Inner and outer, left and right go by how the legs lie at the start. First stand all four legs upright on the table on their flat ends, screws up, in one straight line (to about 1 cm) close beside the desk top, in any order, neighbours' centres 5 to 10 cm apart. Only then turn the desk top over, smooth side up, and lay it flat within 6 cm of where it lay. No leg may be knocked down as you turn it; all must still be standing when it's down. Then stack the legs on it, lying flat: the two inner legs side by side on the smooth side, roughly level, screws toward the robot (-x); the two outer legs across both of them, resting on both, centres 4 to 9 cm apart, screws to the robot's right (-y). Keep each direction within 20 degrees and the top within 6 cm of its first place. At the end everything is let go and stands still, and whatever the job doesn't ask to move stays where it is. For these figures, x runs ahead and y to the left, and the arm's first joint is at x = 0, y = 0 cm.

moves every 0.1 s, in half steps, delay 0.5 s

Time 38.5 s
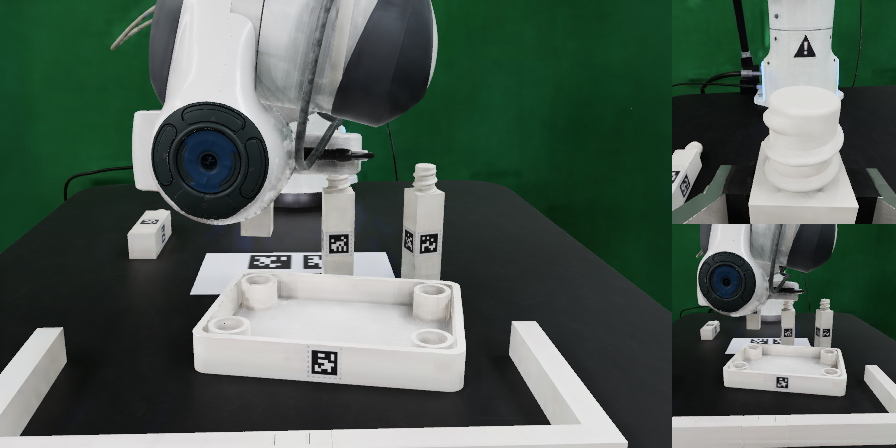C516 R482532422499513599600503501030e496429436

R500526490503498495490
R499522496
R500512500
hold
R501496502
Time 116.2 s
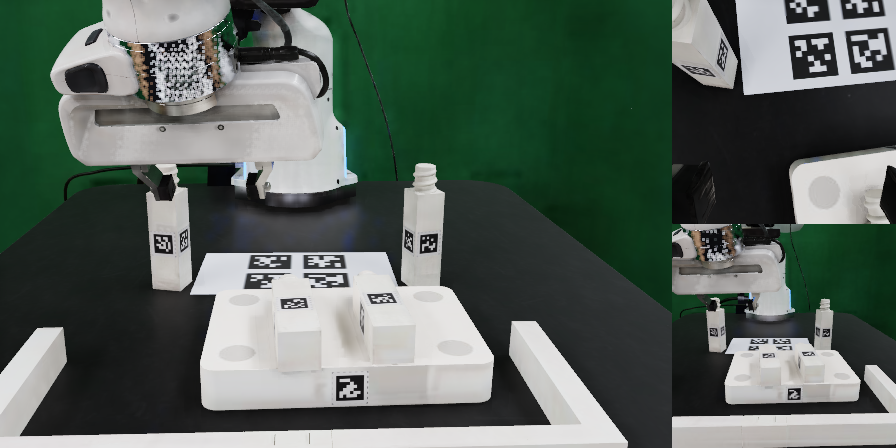C516 R472536397510586550599495489066e493410454

R457484514532498505500
R471482508522496508500
R478478508515496509500
R481474508512496508500
R482472509510496510500
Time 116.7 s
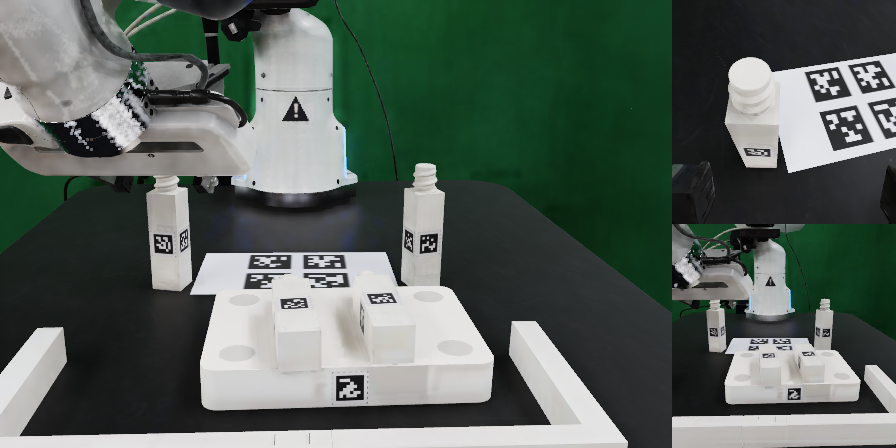C516 R461537405520562575597495478066e490420443

R482474509510496510500
R483478508508498509500
R489484506503500507500
R494490505502502506500
R500494503
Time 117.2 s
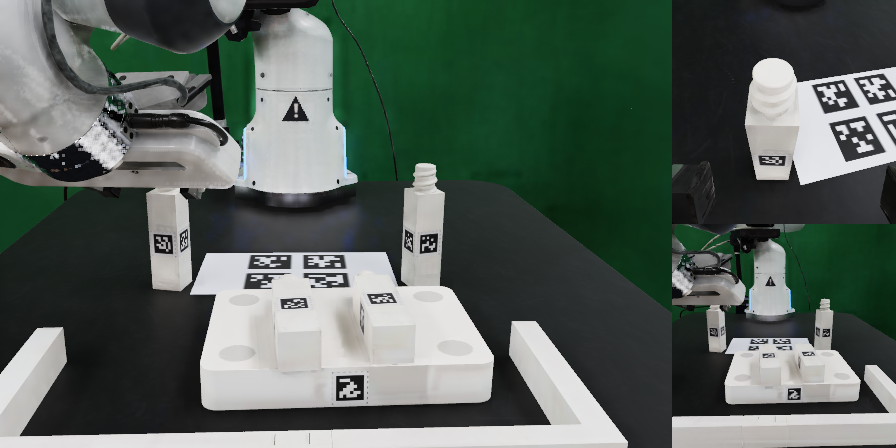C516 R459537405520558579598496478066e489425439

R503496503
R504496502
R504496502
R503496500
R503496500
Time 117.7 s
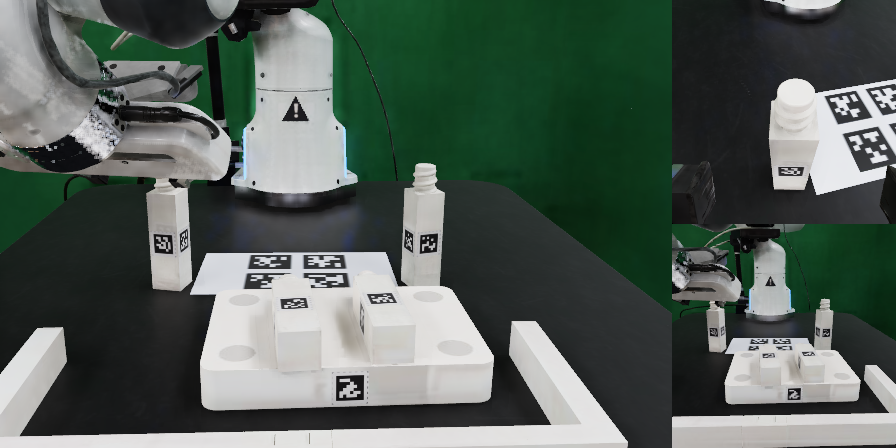C516 R457535406518555581598500479066e489424439

hold
hold
hold
hold
hold
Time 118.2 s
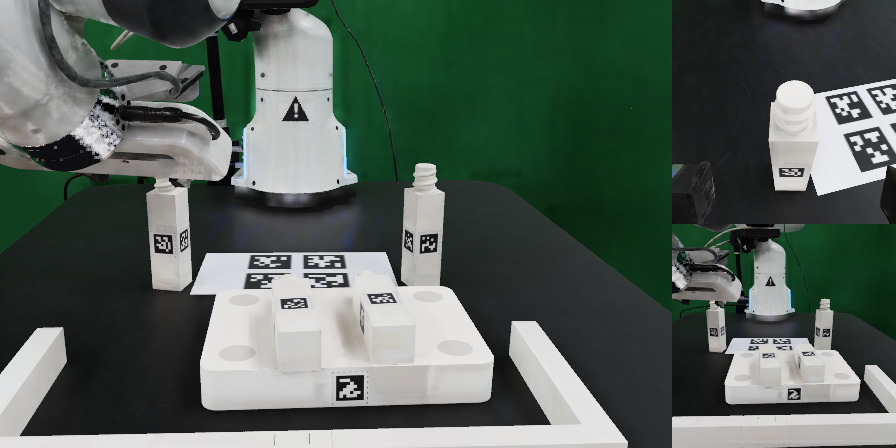C516 R457535405517555582598500479066e489424439

R501502504
R501502504
R501502504
R503510513
R505518522
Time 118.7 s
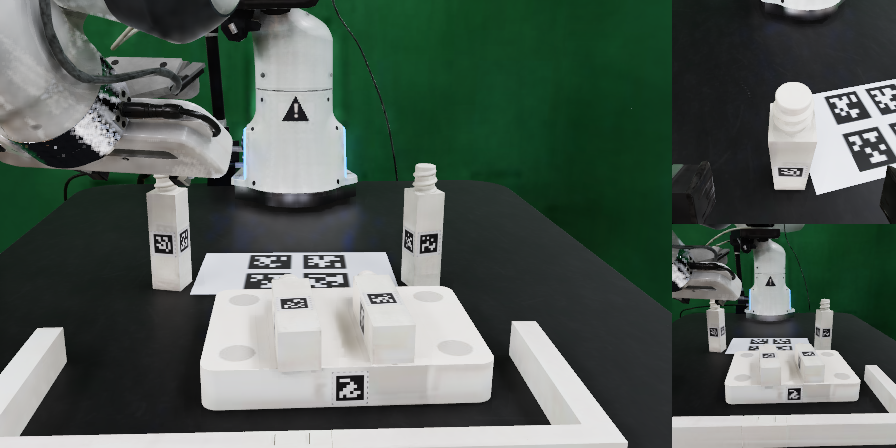C516 R457534405517556581598500479066e490424439

R506530533
R507540541
R511548545
R512550547
R514544540
R514538533493500498500
R512526518493500498500
R509518505493500498500
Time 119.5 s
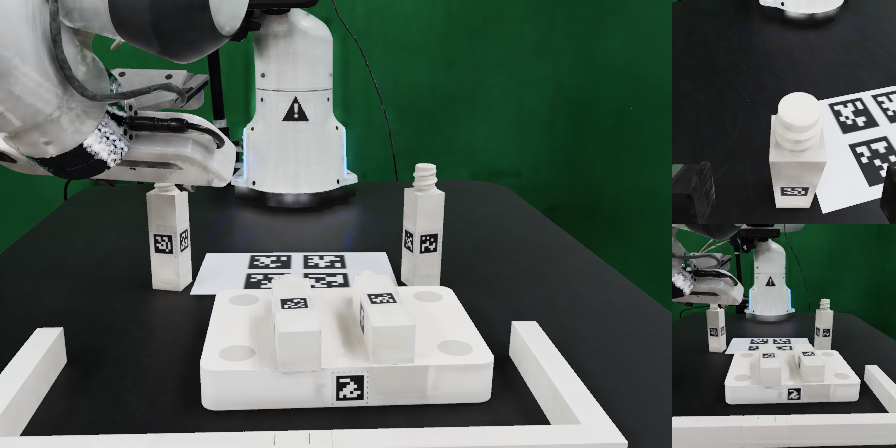C516 R457539411517554582598501479066e490424439

R509510498493500498500
R508508494492500496500
R508508494492502496500
R508508494493502498500
R507508497495502497500
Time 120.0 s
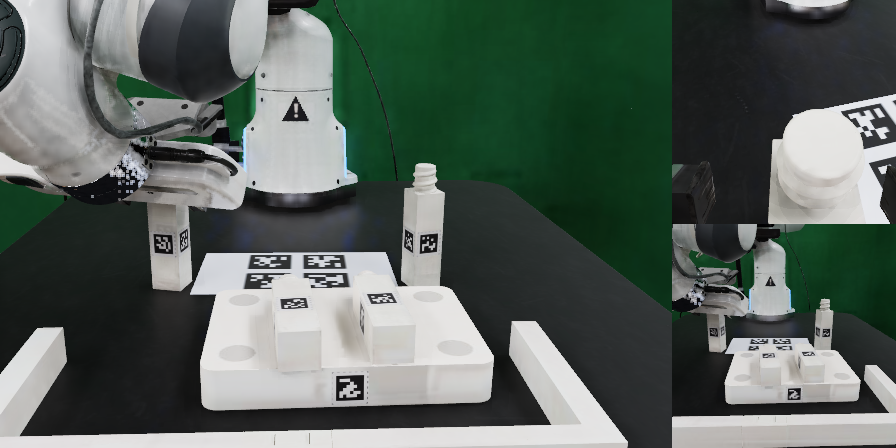C516 R458544418516553583598502479066e491424439

R506506498
R506504498
hold
hold
hold
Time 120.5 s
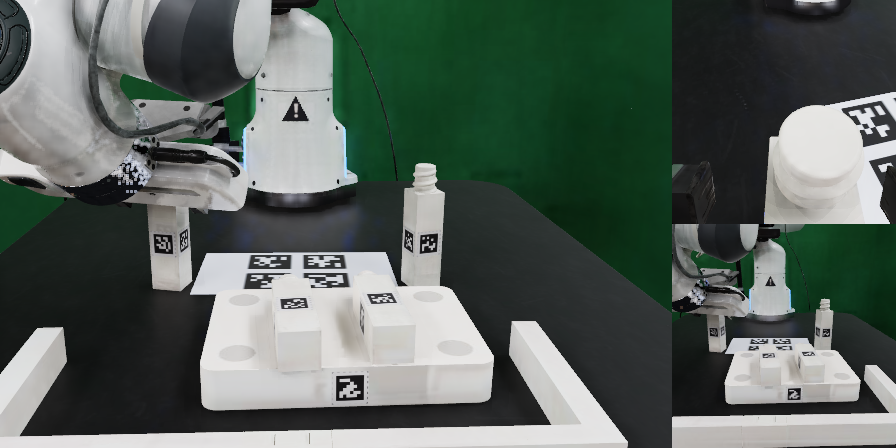C516 R459544418516555582598502480066e491424440

hold
hold
hold
hold
hold
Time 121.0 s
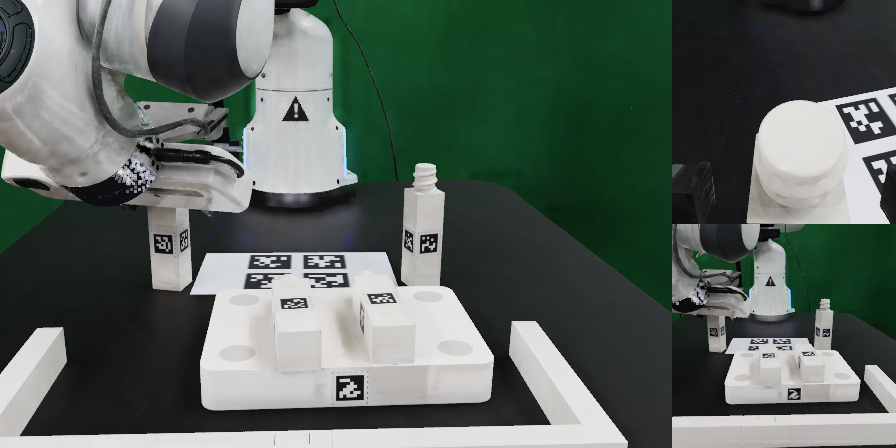C516 R460545417517556581598501479066e491423440

hold
hold
hold
hold
R499500498500500500460
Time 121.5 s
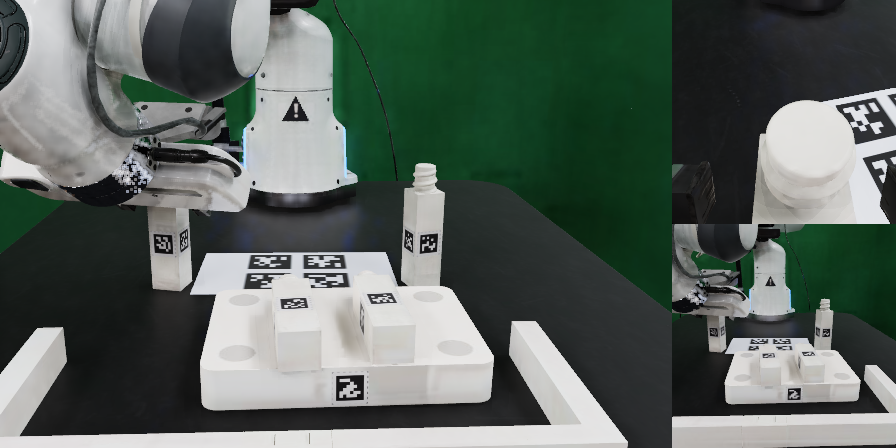C516 R459545417518556581598500479066e491423440

R499500498500500500460
R499500498500500500460
R499500498500500500468
R499500498500500500471
R499500498500500500471
R499500498500500500471
R499484498
R499468498
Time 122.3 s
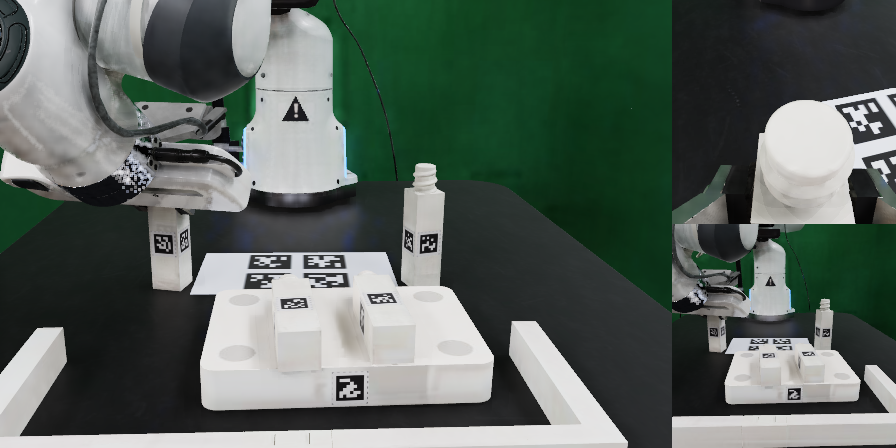C516 R459545417518556581598500479030e490423440

R501448494496496495490
R502430493492494491490
R508424488485488484490
R513424487478484476490
R519436485472476471490
R525450483467472465490
R531464478464468465490
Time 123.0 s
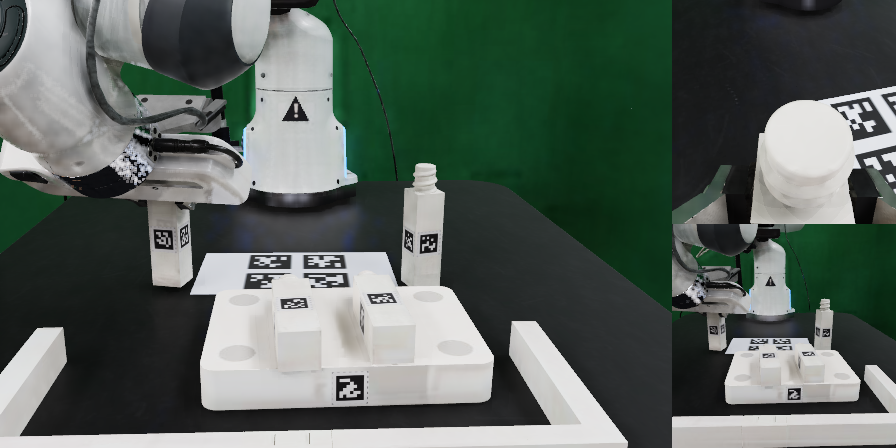C516 R460542415519558579598497479030e490420442

R537474473461466464490
R542482469460466463490
R543484468460466463490
R544486465460464463490
R542488463460464463490
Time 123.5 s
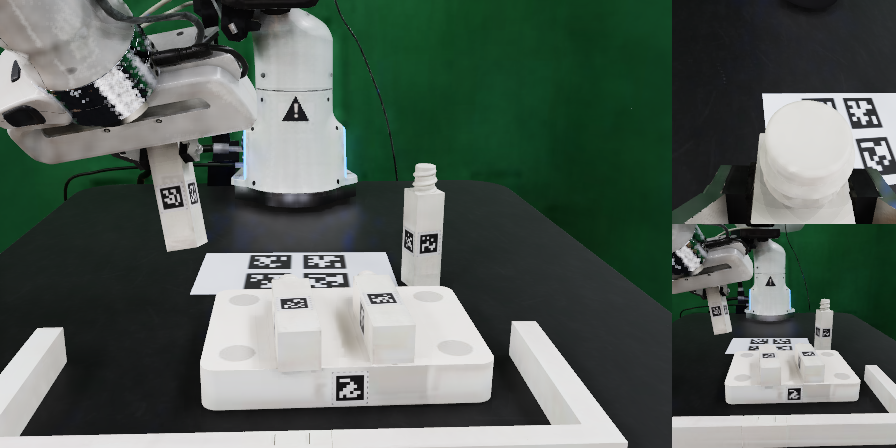C516 R463530409521568570597475495030e488412451

R543490461461462464490
R543494461461462464490
R543498461462462466490
R543500458461462467490
R543504458461460467490
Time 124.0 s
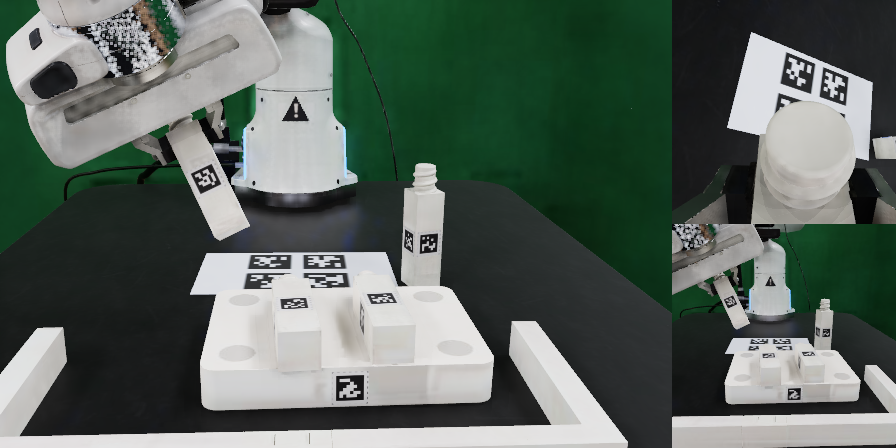C516 R471527400524580555586456526030e487407457

R542508456461460467490
R540512455461460470490
R539516453461460470490
R538520451459458471490
R537528450460458473490
